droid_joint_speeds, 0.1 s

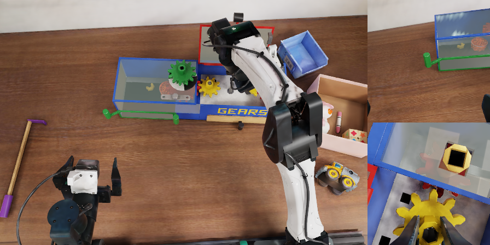R joints 18 137 125 -81 27 96, 454 -185 106, 8 -45 -89, -98 -22 2, 20. L joints 0 1 8 -23 2 8, 225 241 170, 96 -3 -29, -7 -99 -13, 99. Camera 28 23 885, 37 -1 -93, -5 -100 -1

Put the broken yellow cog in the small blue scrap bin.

[0.12, -0.35, -0.42, 0.32, 0.10, -0.67, 0.93, 0.00, 0.00, 0.00, 0.00, 0.00, 0.00, 0.00]
